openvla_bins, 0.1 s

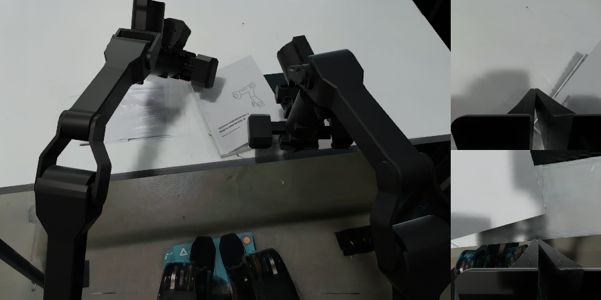R 130 -1 745, -6 44 90, 100 0 7, 0. L -73 -188 848, 44 -12 89, 87 32 -39, 0. Camera 622, 2 -58 -81

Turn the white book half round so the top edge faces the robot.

128 128 128 128 128 127 0 129 127 129 129 129 128 0
